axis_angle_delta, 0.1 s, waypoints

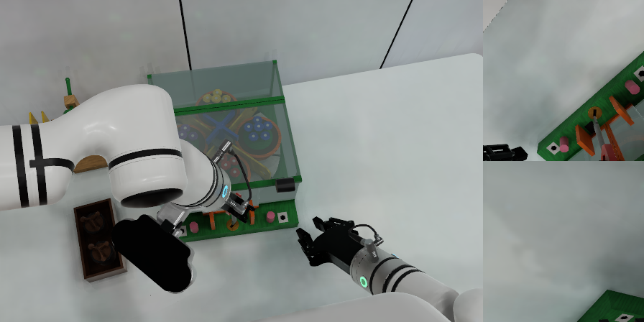R 292 -117 67, 63 28 -73, -39 92 1, 26. L 334 3 150, 19 -23 -95, 75 66 -1, 7. Camera 103 35 782, 42 -8 -90, -19 -98 0

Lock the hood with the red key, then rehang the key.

right position: 1.2 3.8 0.8; rotation: -0.13 0.95 -0.29 1.4; gripper: 2.6
left position: -0.4 1.6 4.0; rotation: 0.69 -0.36 0.63 1.1; gripper: 0.0
